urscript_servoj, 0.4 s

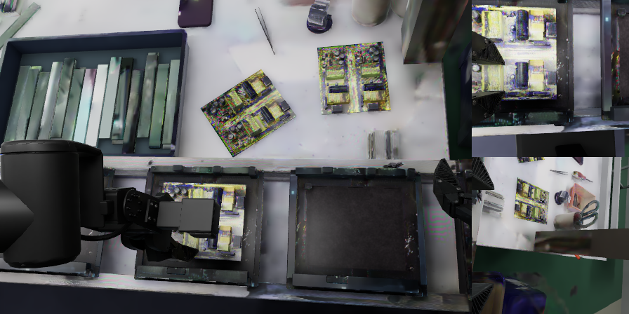R joints 26 -21 -16 -160 -56 72 -30, 366 -220 210, 80 12 -59, 15 -99 0, 108. L joints 58 116 32 -143 49 49 -18, 255 214 101, -1 -20 -98, -100 3 1, 36. Camera 145 -3 860, 31 18 -93, 5 -98 -17
servoj([0.4589, -0.3594, -0.2834, -2.7987, -0.9834, 1.2646, -0.5180]) # right
rq_move(0) # right
servoj([1.0148, 2.0306, 0.5603, -2.4967, 0.8506, 0.8490, -0.3176]) # left
rq_move(170) # left

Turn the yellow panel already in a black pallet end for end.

servoj([0.7587, 2.0109, 0.4131, -2.5122, 0.4622, 0.5917, -0.7528]) # left
rq_move(255) # left
